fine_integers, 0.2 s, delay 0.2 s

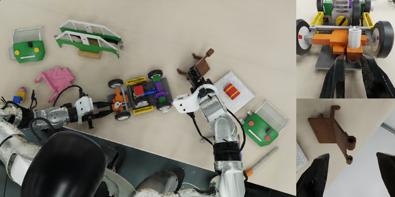R 402 -149 136, 68 37 -64, 28 67 69, 60. L 244 79 31, 58 -77 -25, -80 -60 0, 19. Camera 55 -128 928, 28 11 -95, 36 -93 0
40175,-14873,13579,7160,22980,8118,6040,24357,7906,3093,19063,-9484,14667,1888

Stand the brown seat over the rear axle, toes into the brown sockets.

40416,-15248,13876,7320,22788,8124,5959,24362,7916,3069,19072,-9488,14664,0
